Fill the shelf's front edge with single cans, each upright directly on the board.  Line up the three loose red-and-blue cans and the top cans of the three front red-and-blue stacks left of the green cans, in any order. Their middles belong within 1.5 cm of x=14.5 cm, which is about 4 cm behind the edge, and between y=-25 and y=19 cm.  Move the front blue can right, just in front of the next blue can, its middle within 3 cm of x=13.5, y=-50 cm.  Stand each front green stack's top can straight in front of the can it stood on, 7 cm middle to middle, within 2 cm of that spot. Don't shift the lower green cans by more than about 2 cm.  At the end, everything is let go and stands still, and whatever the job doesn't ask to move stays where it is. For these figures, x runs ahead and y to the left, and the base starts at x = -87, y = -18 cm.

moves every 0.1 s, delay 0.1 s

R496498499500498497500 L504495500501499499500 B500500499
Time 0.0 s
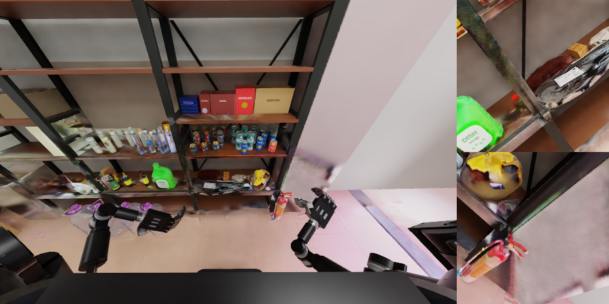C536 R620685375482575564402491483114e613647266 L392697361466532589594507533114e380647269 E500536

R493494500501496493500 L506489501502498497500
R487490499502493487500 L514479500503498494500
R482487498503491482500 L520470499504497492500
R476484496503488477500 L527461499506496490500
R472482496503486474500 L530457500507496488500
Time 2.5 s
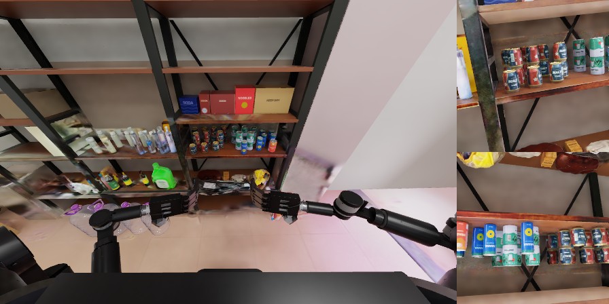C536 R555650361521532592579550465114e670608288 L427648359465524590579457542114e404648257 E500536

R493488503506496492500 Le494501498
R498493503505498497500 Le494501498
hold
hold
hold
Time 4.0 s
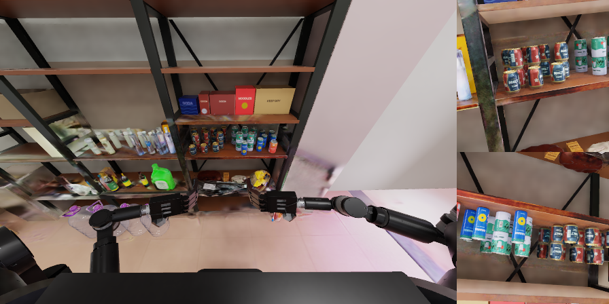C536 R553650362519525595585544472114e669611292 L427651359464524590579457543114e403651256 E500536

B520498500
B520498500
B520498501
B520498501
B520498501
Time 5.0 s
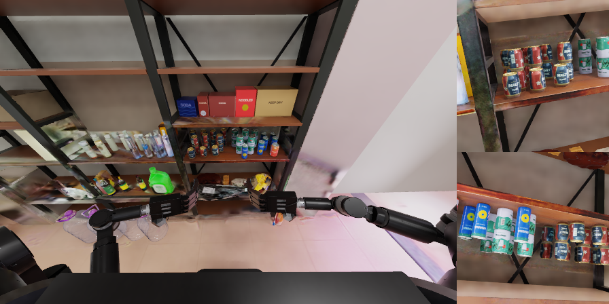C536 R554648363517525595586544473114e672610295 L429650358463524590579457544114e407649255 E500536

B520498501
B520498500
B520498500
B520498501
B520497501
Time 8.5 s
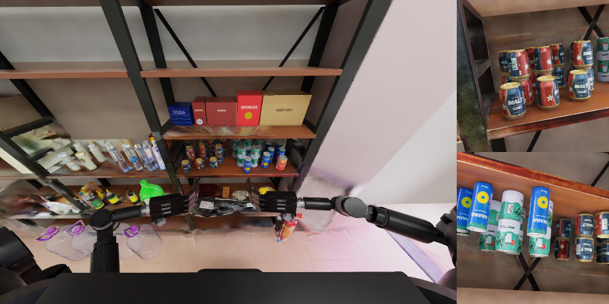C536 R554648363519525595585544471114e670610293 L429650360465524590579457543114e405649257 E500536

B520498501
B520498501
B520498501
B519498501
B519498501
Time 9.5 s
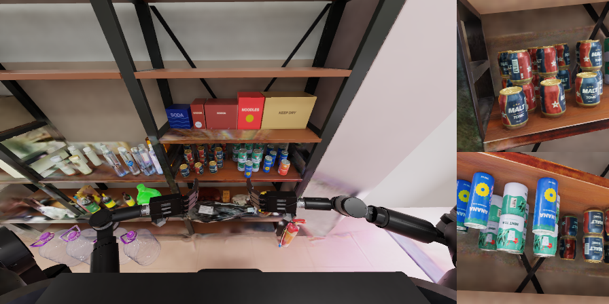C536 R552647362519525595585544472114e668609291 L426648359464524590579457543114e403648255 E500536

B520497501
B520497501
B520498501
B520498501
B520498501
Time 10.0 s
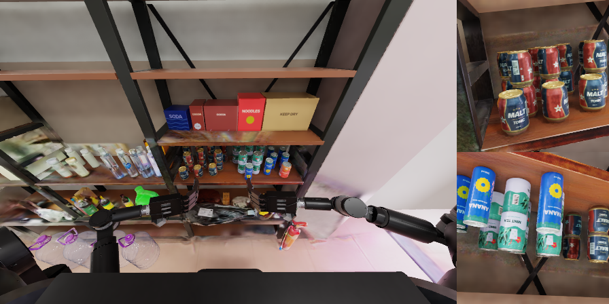C536 R557648361518525595585544472114e673610292 L431649358464524590579457543114e408649255 E500536

B520498501
B519498500
B519498501
B519498501
B520498501
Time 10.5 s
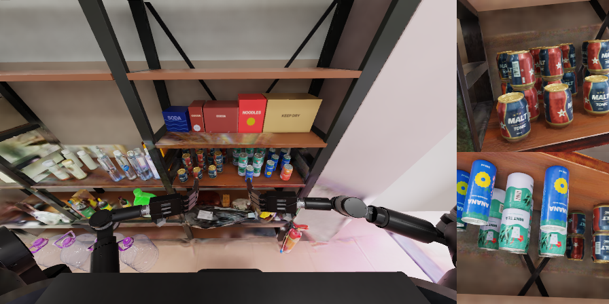C536 R552645362519525595585544471114e668607291 L426647359465524590579457542114e402646256 E500536

B520498501
B520498501
B520497501
B520497501
B520497501
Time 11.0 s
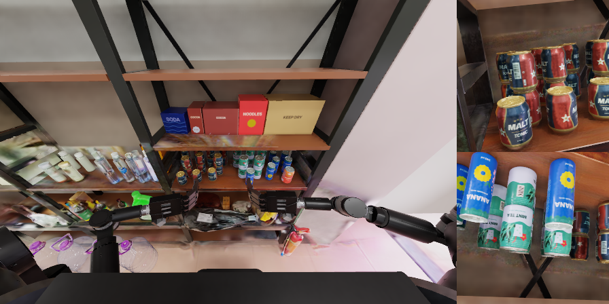C536 R554647362519525595585544471114e670609291 L428649359465524590579457543114e405648256 E500536

B520498500
B515498500
B510498500
B505499500
hold
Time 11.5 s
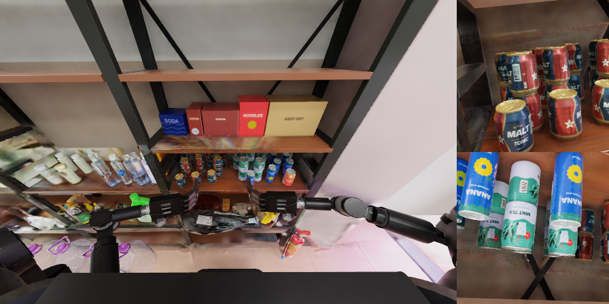C536 R555649359519525595585544471114e671610289 L429650357465524590579457543114e405650254 E500536

hold
hold
R490504506500501500464 L492500500
R480507511501503499464 L483499501
R477503518504504498505 L470498502
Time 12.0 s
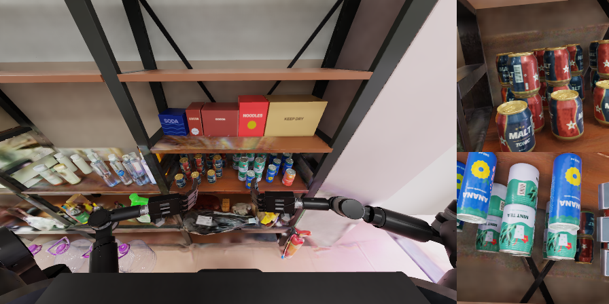C535 R553651363521526594585543469077e668613292 L427650359465524591580456542114e403650257 E500536

R477500524507505497500 L461497503500499500500
R479501527508506496500e461539499 L468498502
R478502528508506495500e455542495 L477499501501501500500e467500499
R482502520505505496500 L489500501e472499494
R487502514504503497500 L497500500
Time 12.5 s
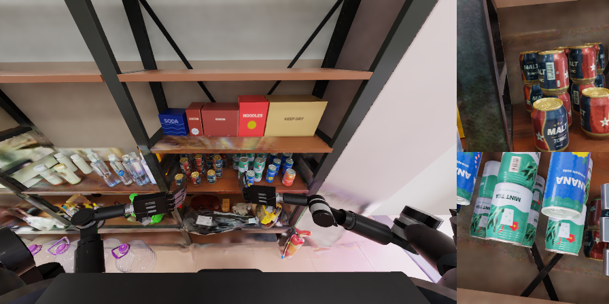C535 R542652376532514594584541465079e651627295 L412649360465524591579456542114e391651259 E500536

R494502507
R498500502
hold
hold
R497500507501502499500
R493501515503504498500
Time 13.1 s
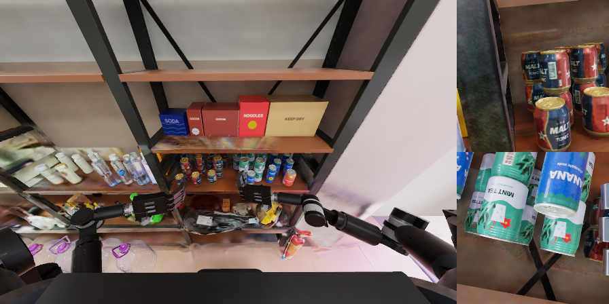C535 R540652379535511593584540464079e645631296 L412649360466524591580456542114e388650259 E500536

R494502525505506496500
R495503533506507495500
R497503529504506496500
R500504522502505498500e480507501
R498503512501502500482e487505499
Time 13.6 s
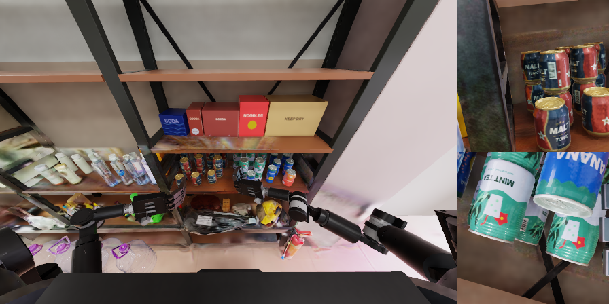C535 R538654393545501589583537458079e633636298 L412649360465524591580456542114e388650259 E500536

R497503503500500500482
R498502500499500500486
R498501500500500500483
R499498500
R500496500
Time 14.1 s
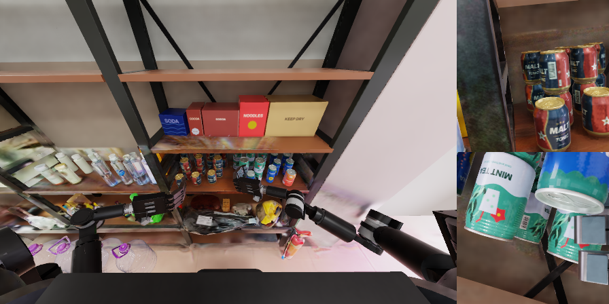C535 R537654395547500588582538457044e630637298 L412649360465524591580456542114e388650259 E500536

R500491500
R500486500
R500491501
R500497501
hold
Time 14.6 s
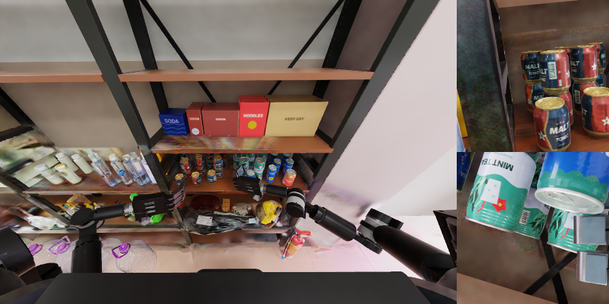C535 R537652395546501589582537457044e630636298 L412649360465524591580456542114e388650259 E500536

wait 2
R508498499
R517496497
R530495495
R541494494
R550497495
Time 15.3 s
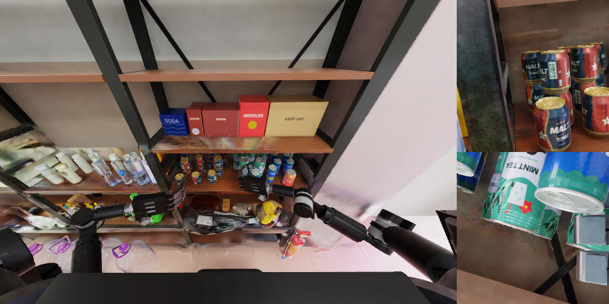C535 R546649393546501589582537457044e639633296 L412649360465524591580456542114e388650259 E500536

R555499495
R553504498
R549507502e536478484
R537507504e523485488
R525509503
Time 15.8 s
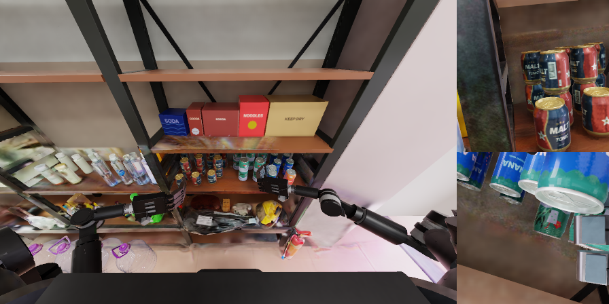C535 R574650392546500589582537457044e661623290 L412649360466524591580456542114e388650259 E500536

R513510503
R505512502
R501510500
R500508499
R502503499500500500530
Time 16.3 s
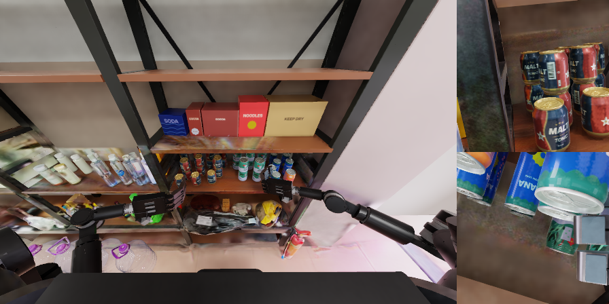C535 R577654393546500589582537457044e664620288 L412649360465524591580456542114e388650259 E500536

R504500498499500500530
R503500498499500500508
hold
hold
hold
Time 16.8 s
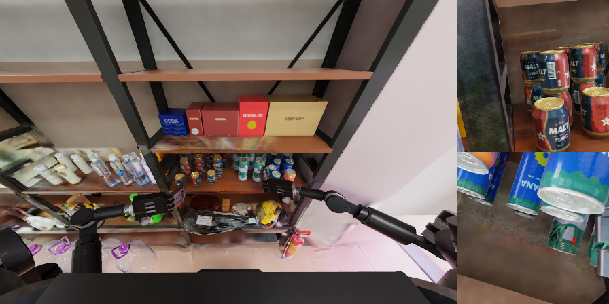C535 R578654393547500588582537457072e664620287 L412649360465524591580456542114e388650259 E500536

R497500495 L505504508500499500471
R495499489 L511507516501499500471
R491497478 L508508526503498499500
R488495469 L505509532505497497500
R488494459 L504510535506496497500e508499513
R489495451501499499500 L505512536506495497500e509499514
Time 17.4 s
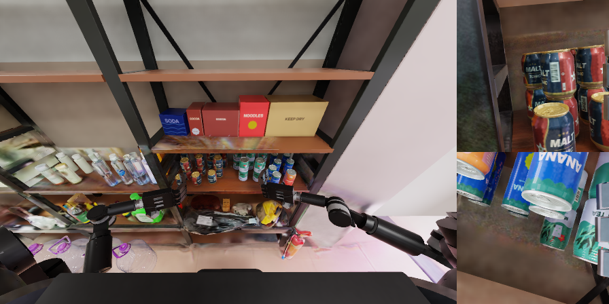C535 R574653381547502588582537456072e665622281 L415653372463519591577452542085e392650264 E500536

R492497455 L502511529504497498500
R496500461 L499509520502498499500
R498499473e496509471 L500505509
R498502481e495508477 L500501502
R499502490
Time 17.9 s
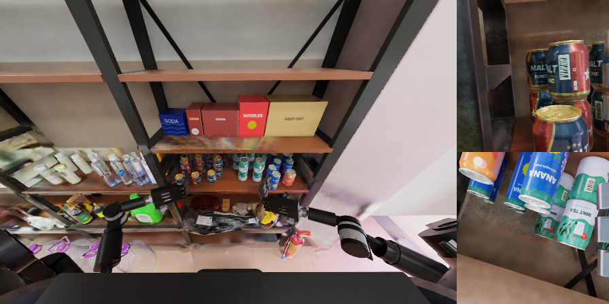C535 R570650362546500589582537457072e664626266 L416657383459515590574448543085e395650268 E500536

R500500497
hold
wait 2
L499503507
L498506514502500499500
L497509519
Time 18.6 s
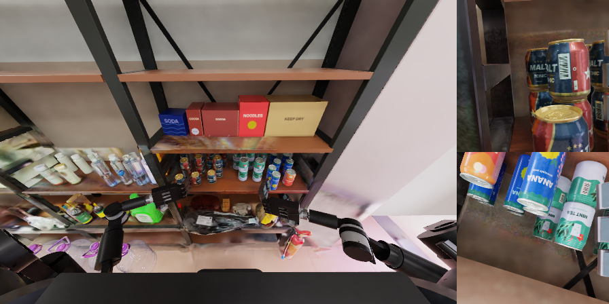C535 R570651360546501589582537457072e664627264 L416658385459515590574447542085e394650270 E500536

L497509523502499499500
L498507520
L498506515501500500500
L499504514
L500503514501500499500
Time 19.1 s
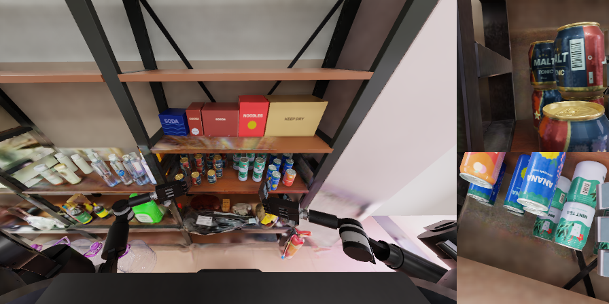C535 R570651360546501589582537457072e664627264 L415662395459512590573445541085e394648278 E500536

L502502509501500499488
L503501503500500500488
L502501501500500500485
L501501500500500500483
L500498500
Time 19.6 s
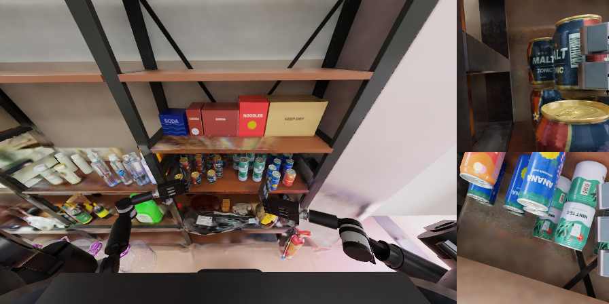C535 R570651360546501589582537457072e664627264 L415663398459512590573444540058e394647281 E500536

L500496500
L500491500
L500485500
L500491500
L500498501
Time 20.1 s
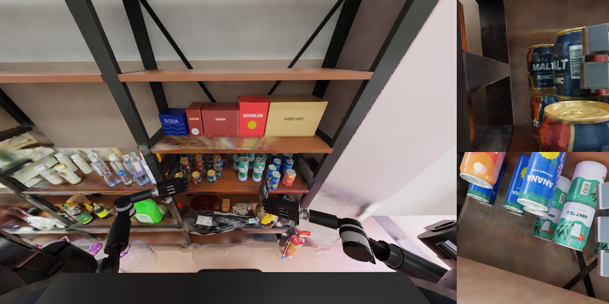C535 R570651360546501589582537457072e664627264 L416659398459512590573445540056e394647281 E500536

hold
hold
hold
L499498494500497500500
L498496487500494500500
L497499485500489500500
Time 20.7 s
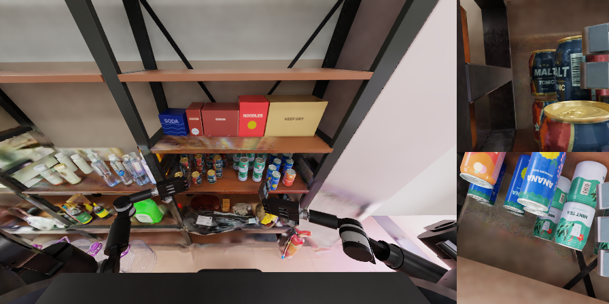C535 R570651360546501589582537457072e664627264 L415658397456512589572444542056e396648279 E500536

L496501486500484500500
L493504493500481500500
L490507500500480500500
L493509502500487500500
L496511502500494500500
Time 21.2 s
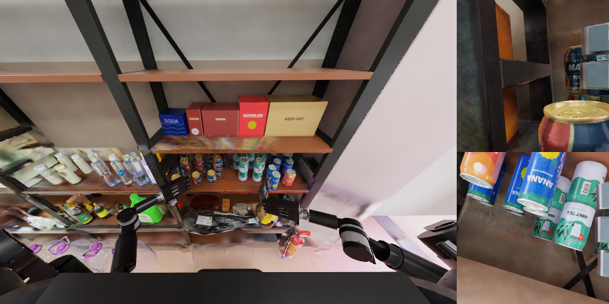C535 R570651360546501589582537457072e664627264 L412659393432511573556444561056e412648265 E500536

L498510501
L500508500
L498503498500500499518
L496500496500500500518
L498500498500500500516
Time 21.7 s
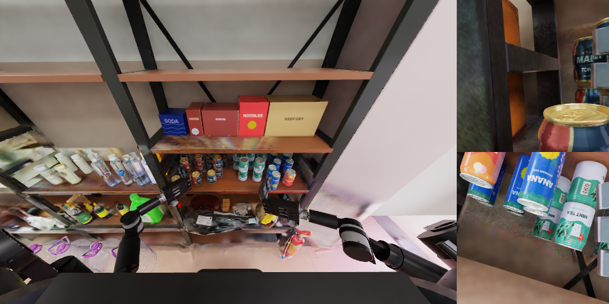C535 R570651360546501589582537457072e664627264 L411662393429511570554444563072e415648264 E500536

L499501499500500500511
hold
hold
hold
hold
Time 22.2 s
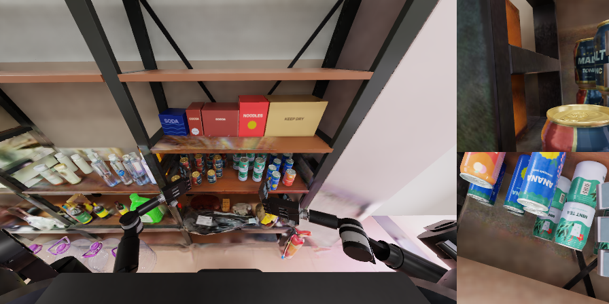C535 R570651360546501589582537457072e664627264 L410662393429510570554444563086e414648263 E500536

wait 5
L503499497499502499500
L505498493499503499500
L509497488500507500500
L513497485499510499500
L520495481499514499500
L527493479499517499500
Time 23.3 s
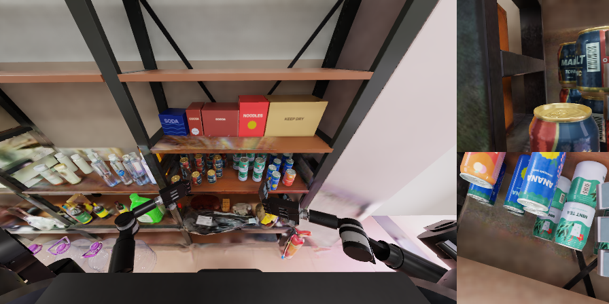C535 R570651360546501589582537457072e664627264 L416660386441513580562444555086e409649262 E500536

L529494484498517499500
L529495489498515499500
L523497496498511499500
L516498502499508499500
L508499502500504500500
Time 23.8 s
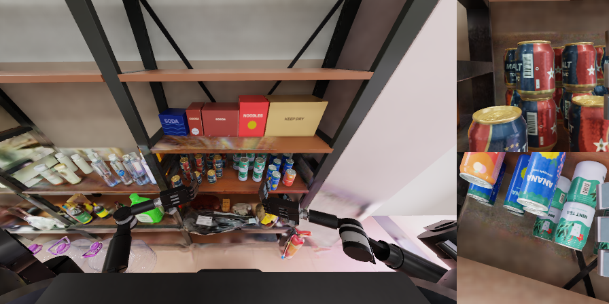C535 R570651360546501589582537457072e664627264 L430659381463518591572444541086e402650265 E500536

hold
hold
hold
L507501505499503499500
L514501509498506499500
L520502520498509499500
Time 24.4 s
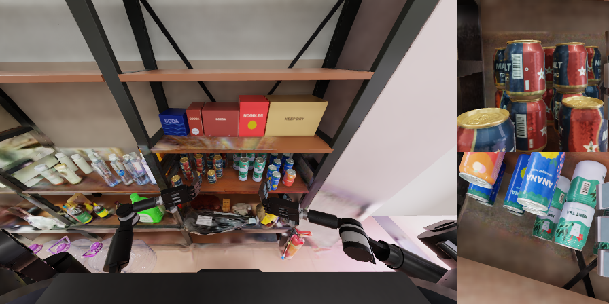C535 R570651360546501589582537457072e664627264 L432659382466519592573444538086e401649270 E500536

L525502530498512499500
L517504536498510499500
L507507539498507499500
L502507531499504500500
L499505524
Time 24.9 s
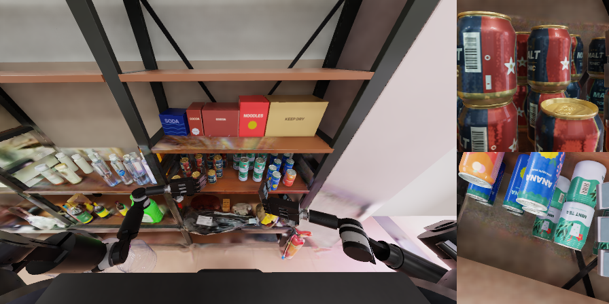C535 R570651360546501589582537457073e664627264 L440662399482523596578444528086e397643292 E500536

L501502512500501500488
L503501503499500500488
L502501500500500500485
L501501500500500500483
L500498500
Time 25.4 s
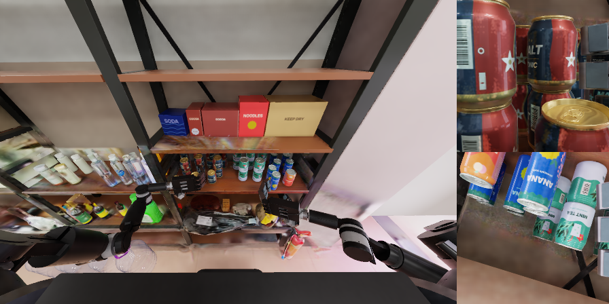C535 R570651360546501589582537457073e664627264 L441663403483523596578444528057e396640298 E500536

L500495500
L500490500
L500486500
L500491501
L500498500
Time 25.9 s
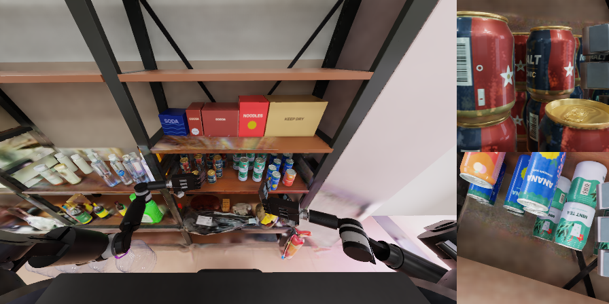C535 R570651360546501589582537457073e664627264 L441659403483524595578445528057e397640297 E500536

hold
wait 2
L498499496501494500500
L496498492501488500500
L492500487500479500500
L489501483500473500500
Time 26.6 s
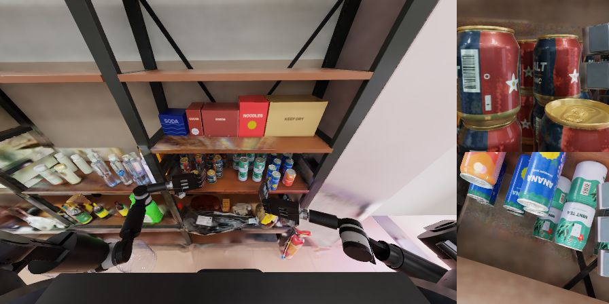C535 R570651360546501589582537457073e664627264 L439657401465522591572444541057e405643286 E500536

L486503482500471500500
L484503483499471500500
L481505488499477500500
L481507493500483500500
L488509497500491500500
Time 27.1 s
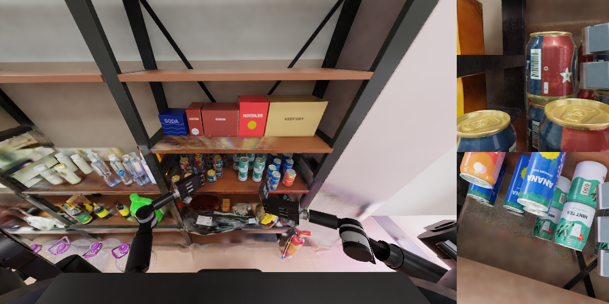C535 R570651360546501589582537457073e664627264 L430659394428522566546444569057e424645263 E500536

L494511499500496500500e492503493
L497509500e487505495
L498508500
L498504498500500500517
L497500496499500500517
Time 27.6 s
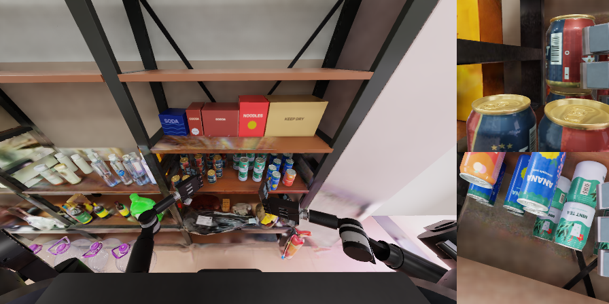C535 R570651360546501589582537457072e664627264 L428663394426522564544444570063e424645259 E500536

L497499497500500500516
L499500499500500500511e493503498
Le493502499
hold
hold
